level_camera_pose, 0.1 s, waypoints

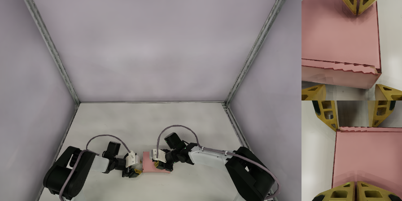R 36 807 323, -66 75 0, -1 -1 100, 0. L -54 840 321, 86 51 7, 10 -3 -99, 45. Camera 861, 0 71 70, 100 -1 0
R509702331434575500499499600000 L486710330586551507510497401045

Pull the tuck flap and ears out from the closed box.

R513708328441581496500505600000 L487710331586551507510498400045
